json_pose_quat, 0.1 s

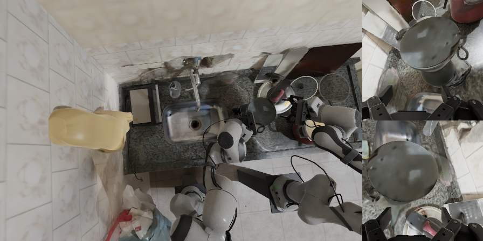R 482 -246 291, 35 49 -80, 93 -13 34, 88. L 461 -15 298, 38 -48 -79, -93 -18 -33, 88. Camera 311 334 1440, 14 -1 -99, -11 -99 0
{"right": {"position": [0.482, -0.246, 0.291], "rotation": [0.056, -0.684, -0.657, -0.313], "gripper": 0.088}, "left": {"position": [0.461, -0.015, 0.298], "rotation": [0.052, 0.700, -0.638, 0.317], "gripper": 0.088}}

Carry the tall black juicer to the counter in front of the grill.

{"right": {"position": [0.486, -0.245, 0.293], "rotation": [0.060, -0.679, -0.658, -0.320]}, "left": {"position": [0.482, -0.031, 0.291], "rotation": [0.053, 0.691, -0.645, 0.321]}}
